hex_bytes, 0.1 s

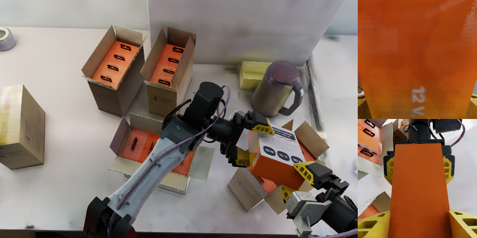R 263 594 191, -56 30 77, 26 -82 51, 50. L 221 637 283, 94 14 -31, 29 -81 51, 77. Camera 1022, 3 87 48, 100 -3 0

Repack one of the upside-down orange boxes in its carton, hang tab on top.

800800800800800800AE58067FE804800800800926
